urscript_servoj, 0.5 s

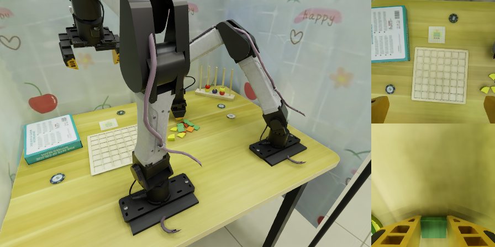R joints 34 126 93 -57 1 -40, 344 -3 12, 0 0 -100, 96 -27 0, 24. L joints 14 77 99 -84 5 12, 274 281 312, 47 2 -88, 2 -100 -2, 94. Camera -331 327 474, 73 -40 -56, -48 -88 0
servoj([0.5869, 2.1960, 1.6186, -0.9995, 0.0100, -0.7067]) # right
rq_move(190) # right
servoj([0.2416, 1.3477, 1.7208, -1.4682, 0.0952, 0.2053]) # left
rq_move(0) # left

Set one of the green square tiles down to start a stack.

servoj([0.5647, 2.0208, 1.5136, -0.9756, 0.0072, -0.8063]) # right
rq_move(203) # right
